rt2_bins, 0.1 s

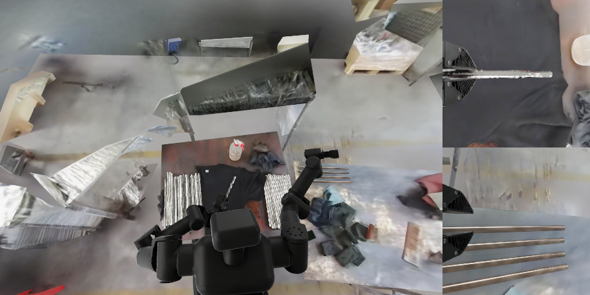R 473 -646 85, 5 -50 -86, -99 8 -11, 26. L 280 4 46, 52 -34 -79, -47 -88 7, 14. Camera 61 35 1336, 42 -2 -91, -6 -100 0

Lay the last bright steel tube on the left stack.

0 128 128 128 128 128 128 189 129 128 131 128 127 128 255
